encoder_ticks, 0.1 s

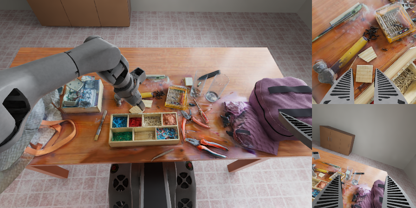R joints -130 -37 109 -168 124 -71 -25, 349 -333 443, 92 1 -39, 12 -95 28, 119. L joints 3 24 96 -66 -92 64 6, 607 73 47, 19 -15 -97, -64 -77 -1, 62. Camera 188 22 742, 52 -5 -85, -4 -100 3
566,1633,3283,139,3462,1241,1768,119,2084,2322,3142,1299,1000,2773,2115,62

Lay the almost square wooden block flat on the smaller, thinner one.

566,1633,3283,139,3462,1241,1768,119,2107,2315,3134,1313,981,2760,2151,63
